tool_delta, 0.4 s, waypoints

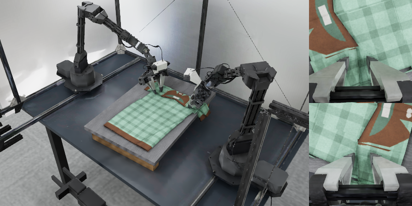R 166 882 1109, -46 87 19, 37 -1 93, 25. L 12 883 1219, 28 87 -41, -83 1 -55, 29. Camera 989, 0 62 79, 100 0 0

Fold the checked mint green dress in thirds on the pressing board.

R494498502501500501475 L496497501499500500471
